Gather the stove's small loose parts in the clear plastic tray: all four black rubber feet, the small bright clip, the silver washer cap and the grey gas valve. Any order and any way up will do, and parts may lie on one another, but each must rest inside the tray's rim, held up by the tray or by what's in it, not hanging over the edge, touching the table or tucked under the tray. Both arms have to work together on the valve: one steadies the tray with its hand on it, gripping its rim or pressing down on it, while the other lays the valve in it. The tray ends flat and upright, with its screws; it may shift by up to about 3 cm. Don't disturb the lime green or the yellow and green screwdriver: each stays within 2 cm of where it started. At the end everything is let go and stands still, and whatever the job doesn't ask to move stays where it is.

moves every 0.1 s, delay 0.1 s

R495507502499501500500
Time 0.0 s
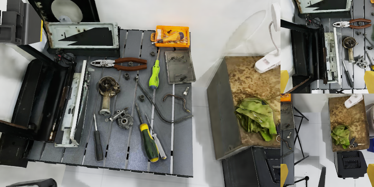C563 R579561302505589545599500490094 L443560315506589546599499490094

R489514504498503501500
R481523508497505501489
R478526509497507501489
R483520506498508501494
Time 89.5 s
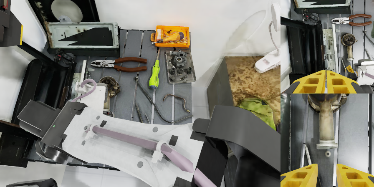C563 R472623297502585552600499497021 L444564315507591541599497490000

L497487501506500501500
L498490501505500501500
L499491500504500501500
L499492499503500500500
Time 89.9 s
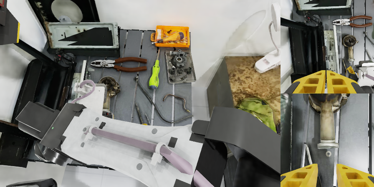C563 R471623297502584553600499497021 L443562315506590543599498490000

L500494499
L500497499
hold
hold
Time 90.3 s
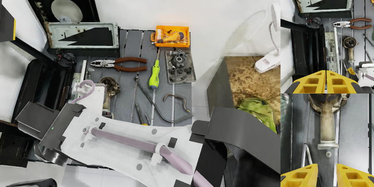C563 R471623297502584554600499497021 L442560315506589545599498490000

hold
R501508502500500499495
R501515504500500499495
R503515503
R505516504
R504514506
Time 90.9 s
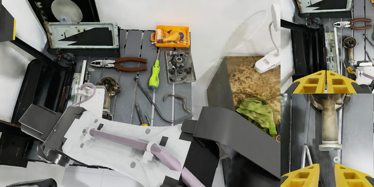C563 R471626298502584554600500497017 L442560315506589545599498490000

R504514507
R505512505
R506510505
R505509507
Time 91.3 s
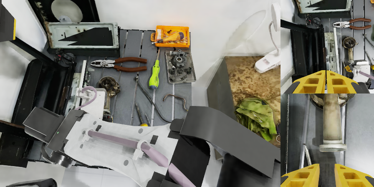C563 R470630298502584554600500497017 L442560315506589545599498490000

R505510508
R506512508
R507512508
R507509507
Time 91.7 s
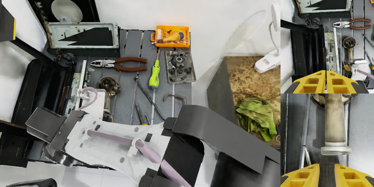C563 R469632299501584555600500497017 L442560315506589545599498490000

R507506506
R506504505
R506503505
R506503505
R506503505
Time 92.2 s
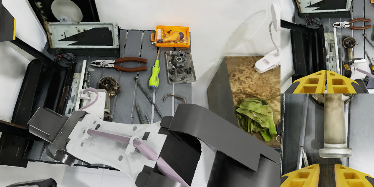C563 R470633299502584555600500497017 L442560315506589545599498490000

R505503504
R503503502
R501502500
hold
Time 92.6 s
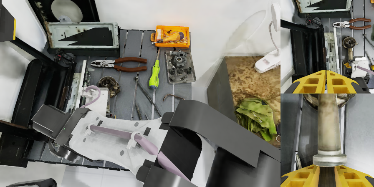C563 R471634301503584554600498497017 L442560315506589545599498490000

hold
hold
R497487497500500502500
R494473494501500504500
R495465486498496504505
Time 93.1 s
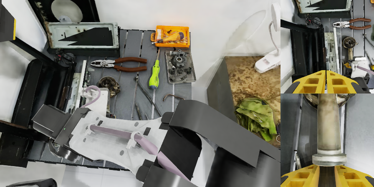C563 R472634300504584553600497497017 L442560315506589545599498490000

R492457481496493506505
R491459481496492507500
R491469482496492505500
R494480483496492503500
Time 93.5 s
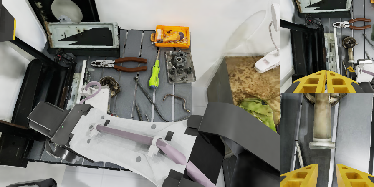C563 R473628297502587549600497501021 L442560315506589545599498490000

R496485484496493502500
R497483484497494502500
R497483484497494502500
R497483485498494503500
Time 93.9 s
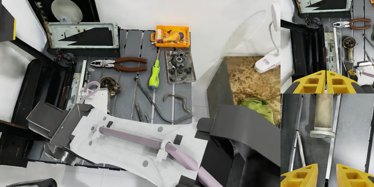C563 R474627294501589545600496506021 L442560315506589545599498490000

R496484488499495503500
R496484491500496503500
R495484493500497503500
R495484493501498503500
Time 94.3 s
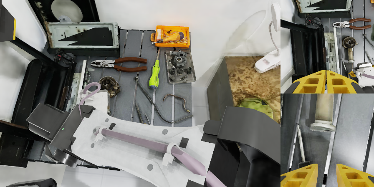C563 R474627292500590543600496509021 L442560315506589545599498490000

R495484493501498503500
R495483494501498503500
R495486496501499503500
R496491498
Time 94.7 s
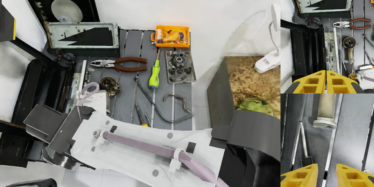C563 R474624291498590543599497510021 L442560315506589545599498490000

R497496499
R498498500
R497497501
R498497501
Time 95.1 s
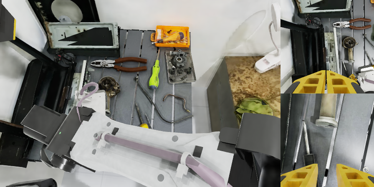C563 R473623290498590543599497511021 L442560315506589545599498490000

R498497501
R497497501
R497497501
R498498501
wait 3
R503500500499492499500
R506499499498485497500
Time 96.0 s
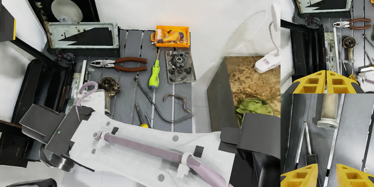C563 R473623290497590543599498511021 L442560315506589545599498490000

R510500498497478496500
R515506497495475493500
R518511498494474491500
R518512499495473491500
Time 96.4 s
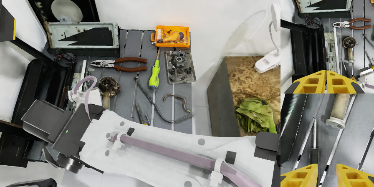C563 R473620289490591541596499527021 L442560315506589545599498490000

R517511498495472492500
R517510497495472492500
R517510497494472492500
R517511496494472492500
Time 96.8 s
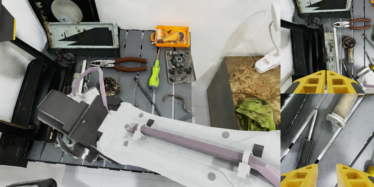C563 R476620289485593533585495553021 L442560315506589545599498490000

R517511496494472492500
R519512494494472492500
R519512494494471492500
R519512494493471492500
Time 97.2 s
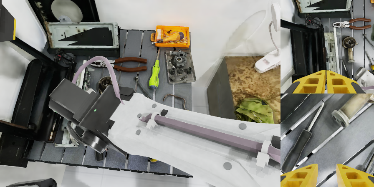C563 R479620289483595525568493573021 L442560315506589545599498490000

R518512494493471493500
R517511494494472494500
R516511494494472494500
R516510494493472494500
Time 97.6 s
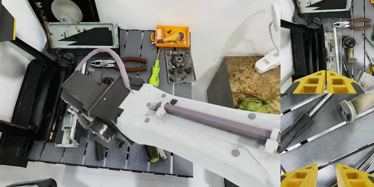C563 R483621289484597517547493588021 L442560315506589545599498490000

R516510495493472494500
R513509497494473496500
R507508498495479498500
R506507499495479497500
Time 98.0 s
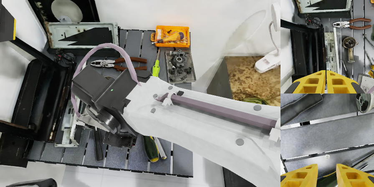C563 R487622287487599508524495597021 L442560315506589545599498490000

R508508499495478496500
R507510500495482497500
R505512500495488498500
R504513500495493498500
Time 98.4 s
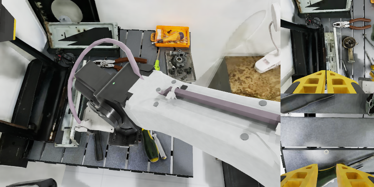C563 R489621287488599504506496600021 L442560315506589545599498490000

R503512500496496498500
R503512500496498498500
R503512500496499498500
R503510500496499499500
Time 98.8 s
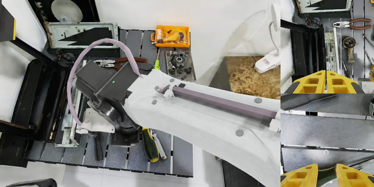C563 R489621287488599503502497600021 L442560315506589545599498490000

R502506500
R501503499
R500502499
hold
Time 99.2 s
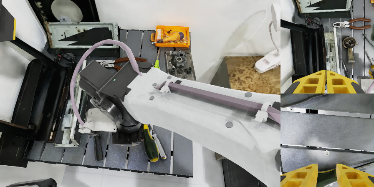C563 R489623287489599500501500600021 L442560315506589545599498490000

hold
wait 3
R502508499501501500506
R502515499501501499506
R504515497
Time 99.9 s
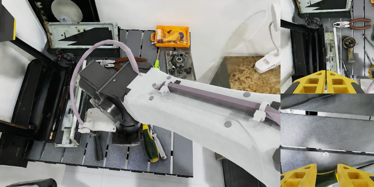C563 R489624287487599501501500600025 L442560315506589545599498490000

R506517496
R505517497
R505518497
R506514496
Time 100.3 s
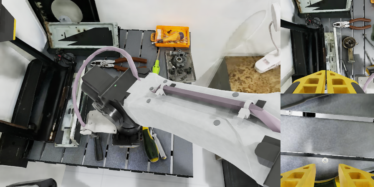C563 R489627287487599501501499600026 L442560315506589545599498490000

R506512497
R505512498
R505514497
R506515497
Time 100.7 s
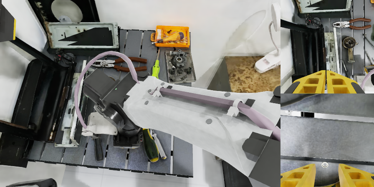C563 R489631287487599501501500600026 L442560315506589545599498490000

R506514497
R505510497
R506507497
R505505497
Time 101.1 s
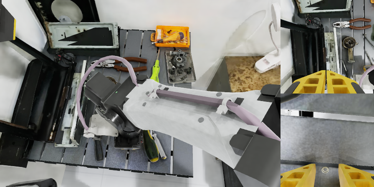C563 R489633287488599500501500600026 L442560315506589545599498490000

R505505497
R505505497
R505505497
R504504498
R502502500
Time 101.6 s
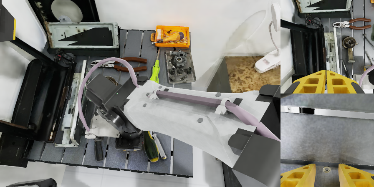C563 R490634287489599500501500600026 L442560315506589545599498490000

hold
hold
hold
hold
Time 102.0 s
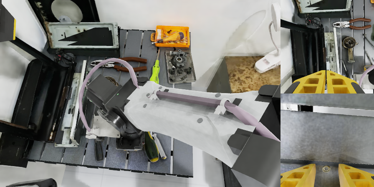C563 R490634287490599500501500600026 L442560315506589545599498490000

hold
R501503499499500500500
R502506498498500499500
R502506497
R501505498
R501504498
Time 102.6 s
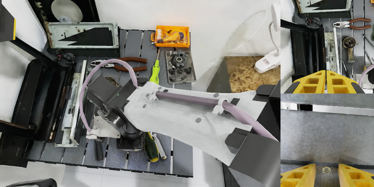C563 R490635287490599500501500600026 L442560315506589545599498490000

R501504498498499499474
R501504498498499499474
R501505498498500499492
R501504498498500499492
